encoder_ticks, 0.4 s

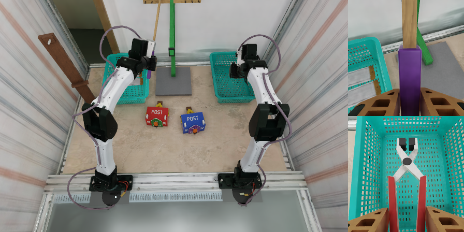R joints -1 109 101 -44 1 -2, 505 -328 200, 61 -5 -79, -3 -100 4, 33. L joints -22 115 116 -38 -5 -3, 538 112 263, 76 -21 -62, -27 -96 -2, 16. Camera -172 -3 950, 49 0 -87, -1 -100 -1
2035,3283,3195,1547,2064,2030,33,1803,3360,3369,1612,1995,2018,16

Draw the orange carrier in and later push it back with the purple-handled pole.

1999,3447,3312,1611,1997,1988,26,1803,3360,3369,1612,1995,2018,0
